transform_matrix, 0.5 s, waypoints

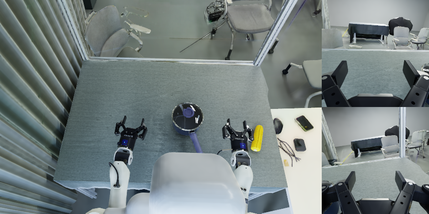R 492 -320 183, 100 -4 -6, -5 -99 -14, 78. L 492 180 194, 98 -18 0, -18 -98 8, 88. Camera -16 34 1227, 48 2 -88, 3 -100 0
right matrix: 0.055 -0.053 0.997 0.492 -0.139 -0.989 -0.045 -0.320 0.989 -0.136 -0.062 0.183; gripper: 0.078
left matrix: 0.019 -0.179 0.984 0.492 0.081 -0.980 -0.180 0.180 0.997 0.083 -0.004 0.194; gripper: 0.088

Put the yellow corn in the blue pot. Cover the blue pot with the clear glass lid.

right matrix: 0.538 -0.286 0.793 0.440 -0.185 -0.958 -0.220 -0.442 0.823 -0.029 -0.568 0.090
left matrix: 0.342 -0.509 0.790 0.522 -0.216 -0.860 -0.462 0.003 0.915 -0.013 -0.404 0.189
